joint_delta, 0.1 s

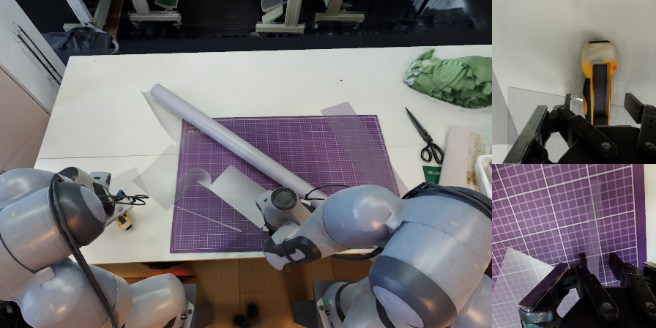R joints 41 1 1 -167 1 168 -37, 251 -77 17, -1 -1 -100, -98 21 1, 39. L joints 20 7 12 -157 -5 164 -4, 332 514 22, 0 0 -100, -66 76 0, 75. Camera 8 32 1056, 45 -1 -89, -3 -100 0

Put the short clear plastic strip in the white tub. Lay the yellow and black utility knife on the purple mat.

R500541499513496530501501 L500500500500500500500499
